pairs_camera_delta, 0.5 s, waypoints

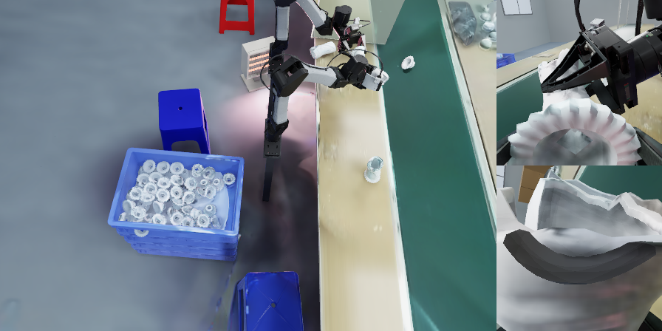R 544 -405 1528, 79 -25 56, -16 80 58, 57. L 488 -504 1548, 34 84 -43, -94 30 -15, 69. Camera 1389, 0 -46 -89

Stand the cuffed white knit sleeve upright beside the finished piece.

R: position x=-9 y=-25 z=-20 rotation rx=+10.3 ry=-2.0 rz=+2.4 grip=-41 | L: position x=+4 y=+3 z=+4 rotation rx=+0.1 ry=-0.5 rz=+0.2 grip=-41
